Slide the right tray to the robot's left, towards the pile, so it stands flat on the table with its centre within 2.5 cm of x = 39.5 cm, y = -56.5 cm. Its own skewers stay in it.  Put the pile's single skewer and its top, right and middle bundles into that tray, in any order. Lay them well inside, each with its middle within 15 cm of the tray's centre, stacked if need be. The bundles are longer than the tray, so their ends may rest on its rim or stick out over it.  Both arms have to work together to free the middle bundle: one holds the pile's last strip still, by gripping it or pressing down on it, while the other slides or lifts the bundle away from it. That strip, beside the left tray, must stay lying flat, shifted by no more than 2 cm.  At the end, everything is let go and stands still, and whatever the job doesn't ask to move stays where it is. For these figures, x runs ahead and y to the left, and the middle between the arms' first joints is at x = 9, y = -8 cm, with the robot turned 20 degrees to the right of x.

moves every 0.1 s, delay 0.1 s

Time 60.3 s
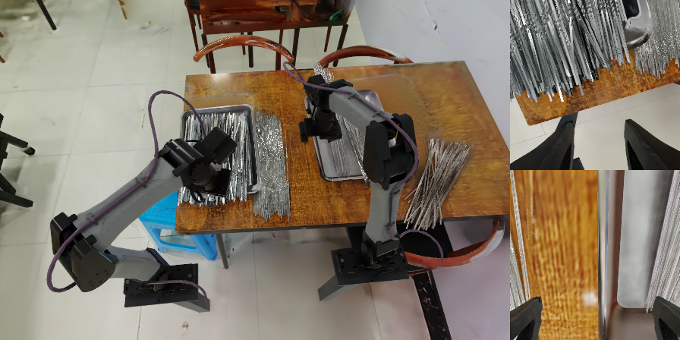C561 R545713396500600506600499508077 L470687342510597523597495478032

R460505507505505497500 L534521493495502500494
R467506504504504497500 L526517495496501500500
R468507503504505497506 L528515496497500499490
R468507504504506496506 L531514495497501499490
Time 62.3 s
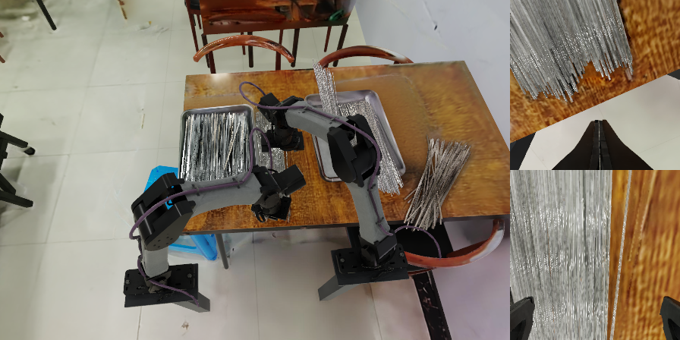C561 R517726395502599511600498504087 L510721334514599508594489468000

R500509504502502497500 L501522496
R500509504502502497500 L500518496
R500509504502502497500 L499517496
R500508503502502497500 L498517495
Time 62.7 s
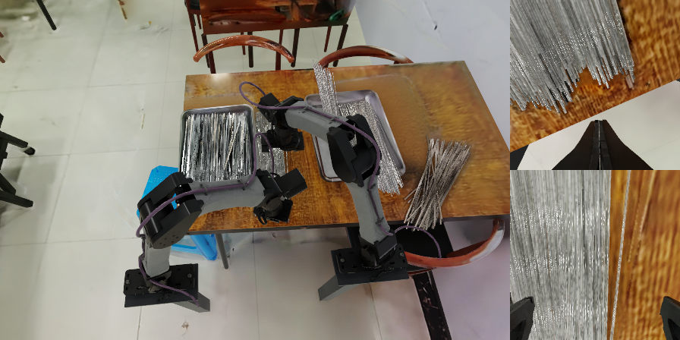C561 R517726395503599512600497504087 L511725335515599508594489468000

R499505503 L498518495498500503500
R499501503 L497517495498500503500
R499500503 L497514495498500503500
R499499502 L496510495498500503500
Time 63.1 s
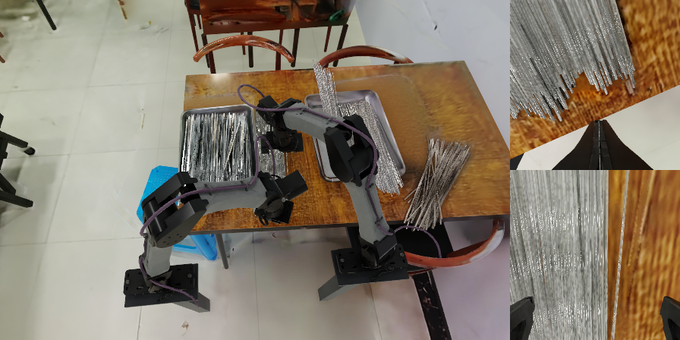C561 R518728395505599512600495503087 L512728335515599508594489468000

R499499502 L495509494498500503500
R499500502 L495509494498500503500
R499500502 L495509494498500503500
L494509494498500503500
L494509494498500503500
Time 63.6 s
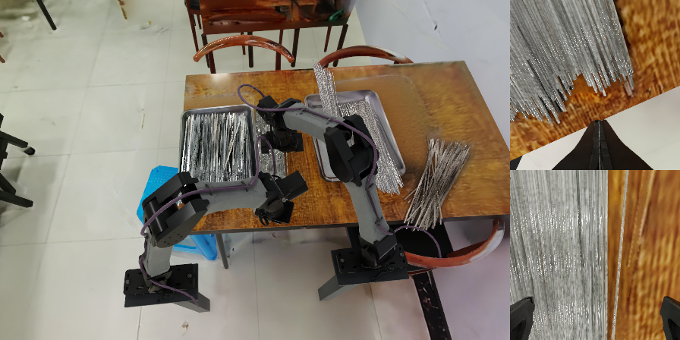C561 R518728396505599513600495502087 L513728335515598509594488467000

L494509494498500503500
L494508494498500503500
L494508494498500503500
L494508494498500503500
L494508495498500503500
L495507495498500503500
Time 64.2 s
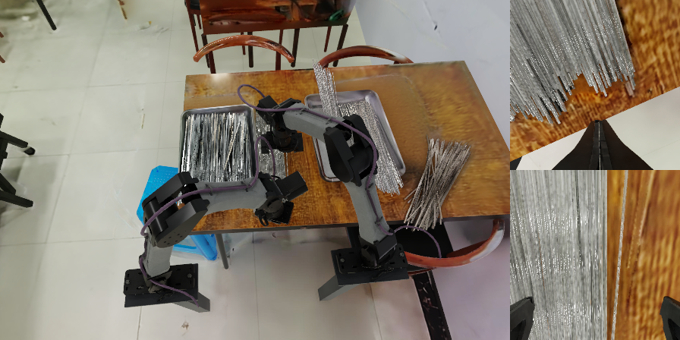C561 R518728396505599513600494502087 L512729335515599508594489467000

L495506495498500503500
L496506495498500503500
L496506496498500503500
L496506496498500503500
L496506496498499503500
L496505496
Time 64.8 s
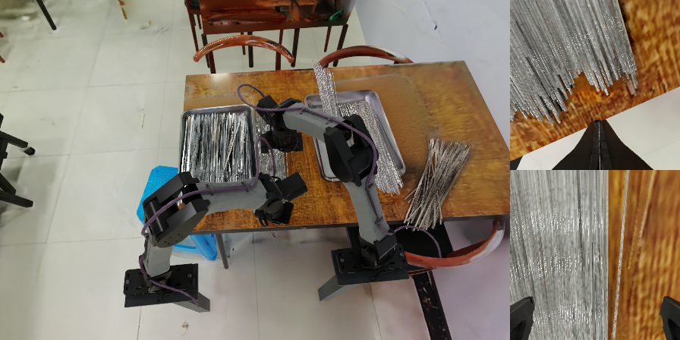C561 R517728396505599513600495502087 L512729334514599508594489467000

L496505496
L496504496
L496505496
L496504497
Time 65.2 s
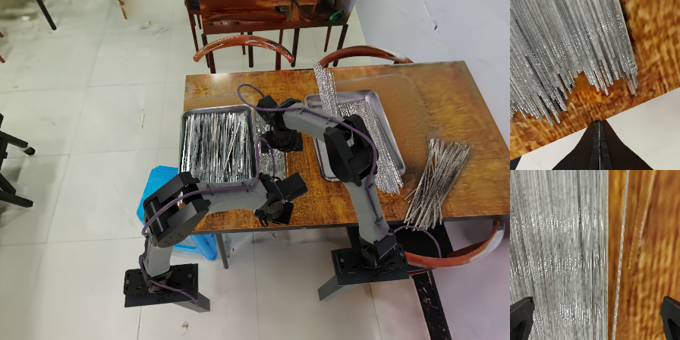C561 R517728396505599513600495502087 L512729334514599508594489468000

L496503497
L496503497
L496503497
L496503497
L496503497
L496502498
L497502499
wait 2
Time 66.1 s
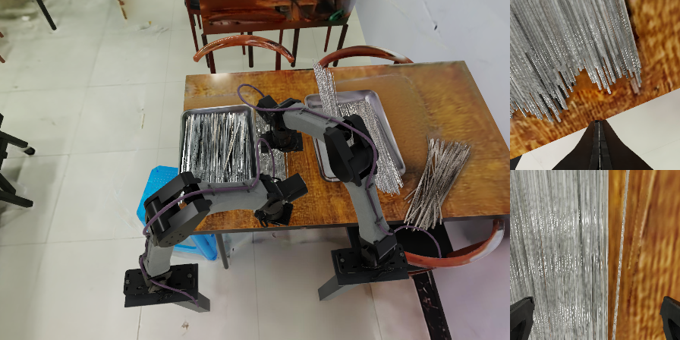C561 R517728396505599513600495502087 L512730334513599507594490468000

hold
R499506500 L499506498
R499513500 L499511496
R499518499 L499515496
R500521498 L500517498
R502522497 L503515501
R503523496 L504514502
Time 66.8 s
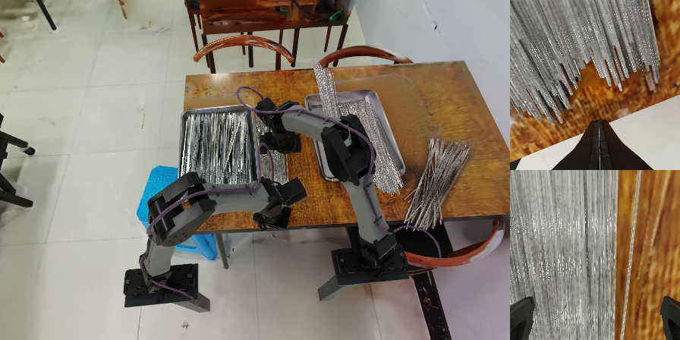C561 R516732397504599514600495502087 L510735332510599506594492468000

R504517496 L504508508502500497500
R504512496 L504504513502500497500
R505512495 L504502518502500497500
R505512494 L504501522502501498500
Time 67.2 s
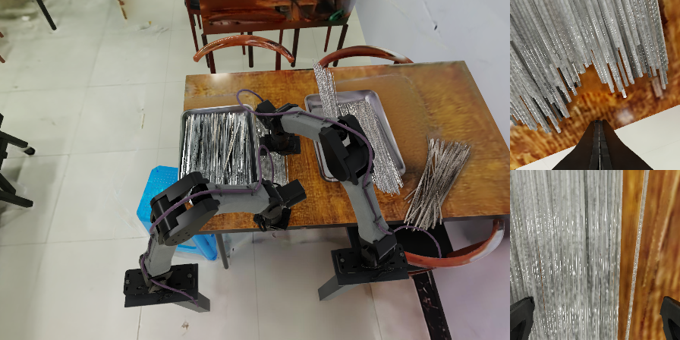C561 R516734397504599514600495502087 L510737332510599505594492468000

R505512495 L504501526
R505512494 L503501527
R505512495 L503500524
R505512494 L503500522
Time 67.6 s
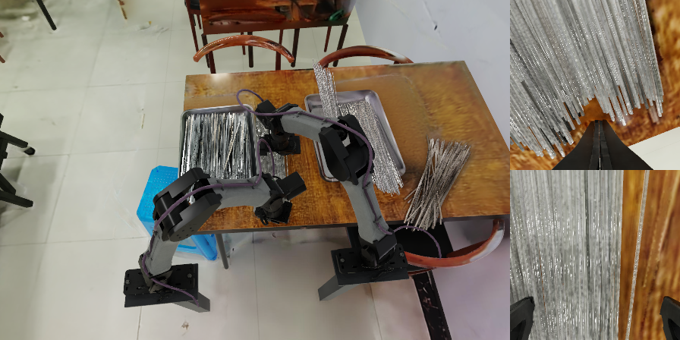C561 R516734397504599514600496502087 L512737337512599505594490469000

R505512494 L506500521
R506512494 L509500520
R506512493 L513500520
R506512493 L515500520
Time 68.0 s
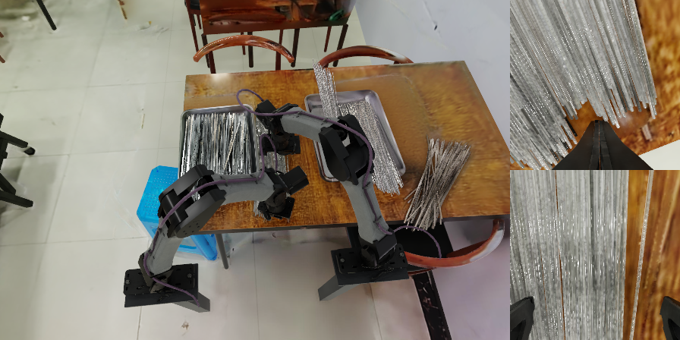C561 R516734398504599515600496502087 L514737341512599504594490468000

R506512493498500498500 L516500520
R506512493498500498500 L515500519
R506512493498500498500 L513501517
R506512493497500498500 L508501514
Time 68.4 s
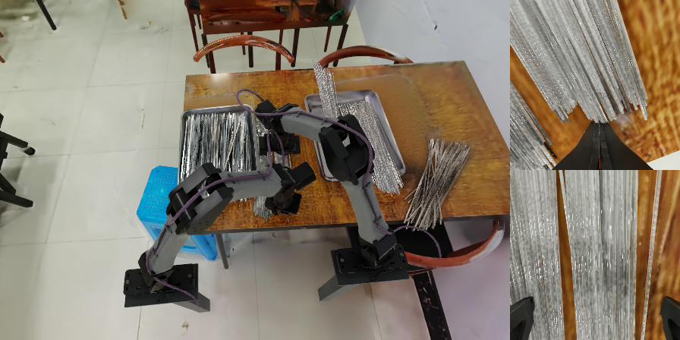C561 R516734398504599515600496502087 L519737344512599504594490468000

R506512493497500498500 L507501513
R506511493497500498500 L507501513
R506511493497500498500 L509501514
R506511493497500498500 L509501514
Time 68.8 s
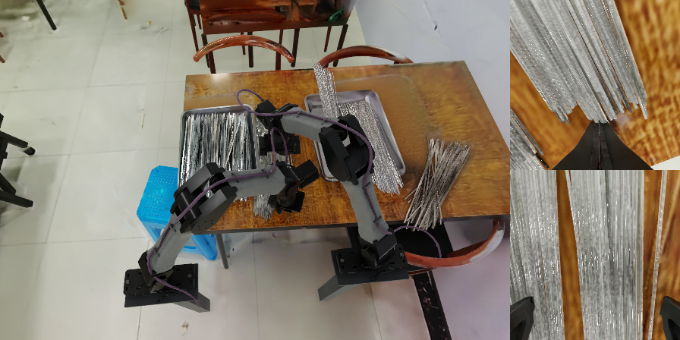C561 R516734398504599515600496502087 L522737345512599504594490468000

R506511493497500498500 L509501513
R506511493497500498500 L507501512
R506511493497500498500 L505501511
R506511493497500498500 L503501509
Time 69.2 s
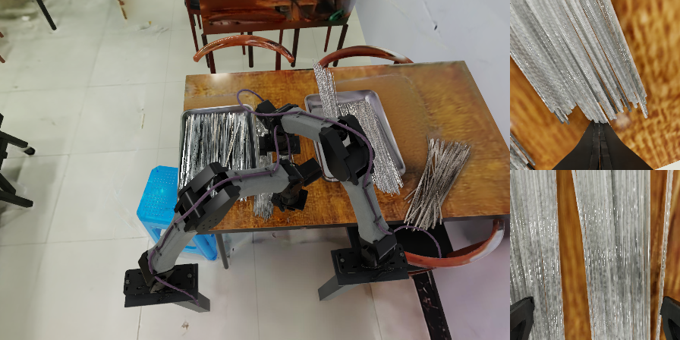C561 R516734398503599515600496502087 L524737347512599504594490468000

R506511493497500498500 L503501509
R506511494497500498500 L502501509
R505511494497500498500 L502501509
R506511494497500498500 L503501509
R506511494497500498500 L502501509
R506511494497500498500 L502501509
R506511493497500498500 L502501509
R506511493497500498500 L502501509
R506511493497500498500 L502501509
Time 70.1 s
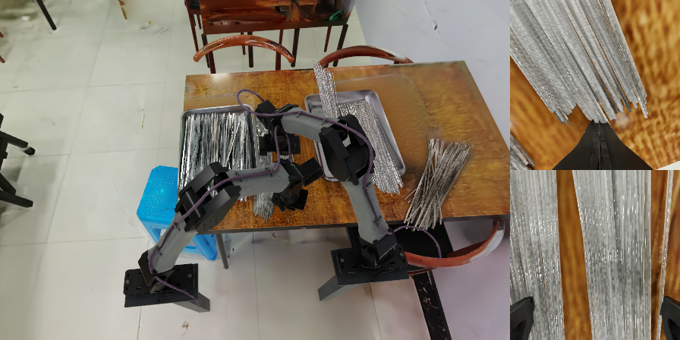C561 R516734398503599516600496502087 L524737347511599504594491468000

R506511494497500498500 L502501509
R506511494497500498500 L502501508
R505511494497500498500 L501501507
R506511493497500498500 L501501506
